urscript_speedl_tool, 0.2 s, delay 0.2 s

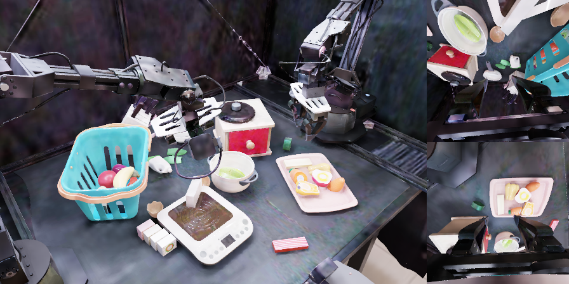R 243 503 760, 10 100 0, 19 -1 -98, 59. L -63 474 692, -3 88 47, -90 18 -39, 59. Camera 624, 0 58 81, 100 0 0

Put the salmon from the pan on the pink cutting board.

halt
